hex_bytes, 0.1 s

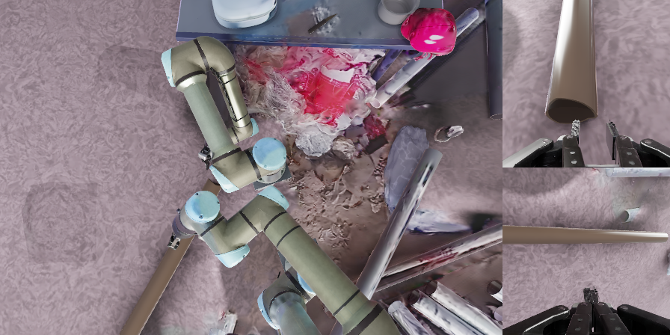R -244 977 -38, -43 87 -26, -32 -41 -85, 0. L -215 1545 282, -14 81 -57, -87 18 47, 32. Camera 1661, 0 98 18, 100 0 0

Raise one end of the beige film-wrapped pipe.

800800800800800800FF37B080F896800800800A11
